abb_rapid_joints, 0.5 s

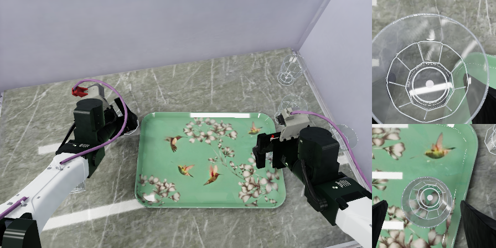R joints 3 69 34 -2 0 3, 331 -282 101, 79 6 -61, 4 -100 -4, 86. L joints -18 119 76 7 1 -27, 516 125 61, 76 -25 -59, -1 -93 37, 76. Camera 153 2 743, 41 -9 -91, -20 -98 1
T_ROB_R: MoveAbsJ [3.1,68.9,33.7,-2.1,-0.4,2.6], vmax, fine, tool0;
T_ROB_R: g_MoveTo 85.8;
T_ROB_L: MoveAbsJ [-18.0,119.1,76.1,6.9,1.0,-27.5], vmax, fine, tool0;
T_ROB_L: g_MoveTo 75.8;

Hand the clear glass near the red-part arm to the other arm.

T_ROB_R: MoveAbsJ [14.3,68.3,34.3,10.5,1.3,25.0], vmax, fine, tool0;
T_ROB_R: g_MoveTo 86.0;
T_ROB_L: MoveAbsJ [-17.9,112.5,92.8,-34.6,12.9,-73.2], vmax, fine, tool0;
T_ROB_L: g_MoveTo 35.4;
